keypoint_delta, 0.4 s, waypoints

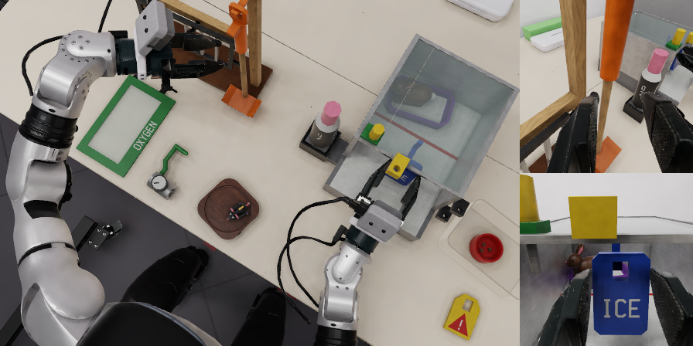R 219 721 175, 52 -19 83, 85 0 -53, 43. L -65 631 327, 96 23 14, 17 -11 -98, 32. Camera 849, 0 97 24, 100 0 0

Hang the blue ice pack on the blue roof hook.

R507499513535498476462499523 L500500500501499495500500504
